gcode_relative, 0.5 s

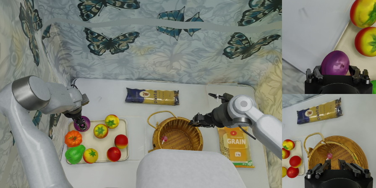R 411 -187 199, 11 41 -91, -5 -91 -42, 21. L 444 337 36, 0 0 -100, -82 -58 0, 69. Camera 18 34 1287, 44 1 -90, 5 -100 2

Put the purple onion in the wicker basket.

T1 G91 G1 X52.0 Y-65.1 Z8.0 A-8.7 B-9.1 C13.8 S21.8
T2 G91 G1 X0.8 Y-0.1 Z0.7 A0.1 B0.4 C0.1 S27.4
